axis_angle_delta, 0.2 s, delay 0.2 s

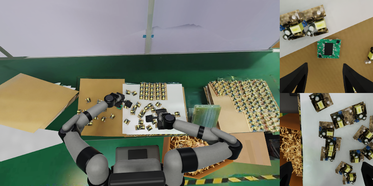R 296 -169 140, -1 2 -100, 100 3 -1, 89. L 463 126 68, 1 0 -100, -89 45 -1, 46. Camera 63 -5 1163, 40 -3 -91, -4 -100 1

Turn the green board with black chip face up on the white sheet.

right position: 0.2 0.0 0.1
left position: -0.1 0.2 -2.1; rotation: -0.25 0.40 -0.88 0.8; gripper: 4.7
